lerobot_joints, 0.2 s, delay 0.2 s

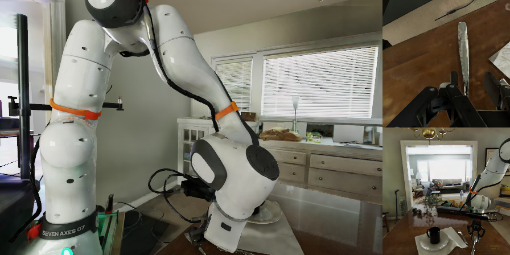R joints 16 12 -40 -147 43 124 17, 342 -62 45, -12 56 -82, 98 21 0, 41. Camera 173 -535 410, 26 96 -8, 97 -26 2
{"j1.pos": 15.5, "j2.pos": 11.6, "j3.pos": -40.2, "j4.pos": -146.5, "j5.pos": 43.2, "j6.pos": 123.7, "j7.pos": 16.9, "grip.pos": 46}

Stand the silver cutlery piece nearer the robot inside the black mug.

{"j1.pos": 14.1, "j2.pos": 17.8, "j3.pos": -38.0, "j4.pos": -144.3, "j5.pos": 47.4, "j6.pos": 123.8, "j7.pos": 11.5, "grip.pos": 45}
